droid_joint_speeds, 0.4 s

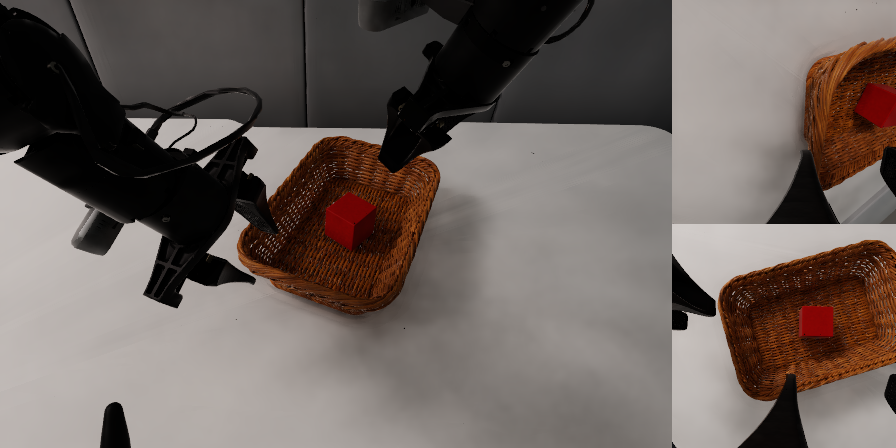R joints 28 101 -77 9 51 -26, 348 -66 196, 25 32 -91, 76 -65 -1, 65. L joints -28 90 -43 -35 20 -60, 280 83 115, 28 -44 -86, 82 -36 45, 46. Camera 21 24 398, 72 -5 -69, -2 -100 5

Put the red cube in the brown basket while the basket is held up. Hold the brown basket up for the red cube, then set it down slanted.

[0.00, 0.00, 0.00, 0.00, 0.00, 0.00, 0.34, -0.01, -0.01, 0.01, 0.01, 0.00, -0.01, 0.54]
